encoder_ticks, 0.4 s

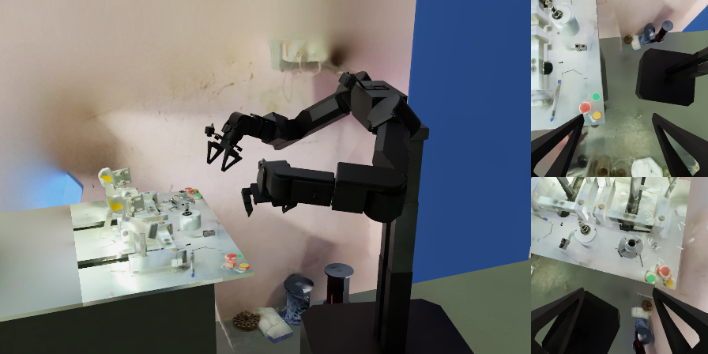R joints -53 27 52 -100 -49 -26 79, 637 -96 154, 50 28 -82, 47 -88 -1, 99. L joints 50 -64 -45 84 85 -68 -73, 509 331 156, 9 -50 -86, -99 -16 -1, 99. Torso joints 80. Base. Camera 669 1840 812, -10 -93 -34, -99 10 0
1446,2360,2634,906,1493,1755,2946,99,2615,1317,1531,3003,3014,1277,1223,99,80,0,0,2048

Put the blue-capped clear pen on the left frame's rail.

1446,2360,2634,906,1493,1755,2946,99,2615,1317,1532,3003,3014,1277,1223,99,80,19,4,2041
